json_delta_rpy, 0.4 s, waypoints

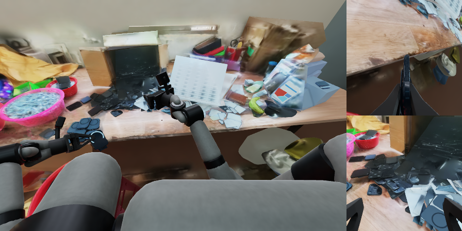R 558 158 213, 68 71 -17, 72 -69 -4, 84. L 389 417 97, 62 -67 -40, -30 -68 67, 9. Base. Camera 64 61 572, 70 0 -72, 0 -100 0

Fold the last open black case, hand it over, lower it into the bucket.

{"right": {"position": {"x": 0.1, "y": -0.1, "z": 0.1}, "rotation": {"roll": -0.4, "pitch": -0.3, "yaw": -0.4}, "grip": 0.95}, "left": {"position": {"x": -33.5, "y": 20.2, "z": -25.4}, "rotation": {"roll": 3.2, "pitch": 2.6, "yaw": 2.5}, "grip": 0.00}}
